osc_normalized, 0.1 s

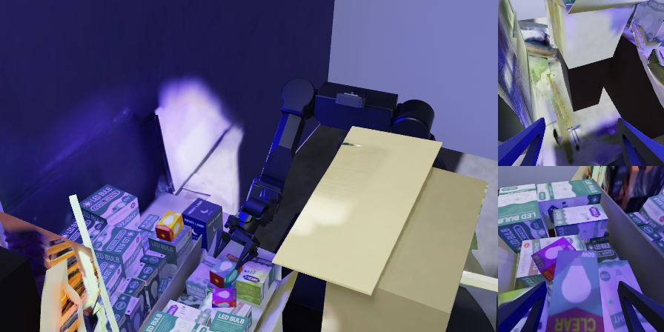R 802 -173 291, 84 -20 -51, -23 -97 1, 74. L 377 57 172, 82 -36 -45, -41 -91 -1, 74. Base. Camera 1877 348 1427, -76 -32 -56, -39 92 0

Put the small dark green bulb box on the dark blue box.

[0.010, -0.002, -0.020, 0.006, 0.003, -0.002, -0.51, 0.000, 0.000, 0.000, 0.000, 0.000, 0.000, -0.51, 0.000, 0.000, 0.000]
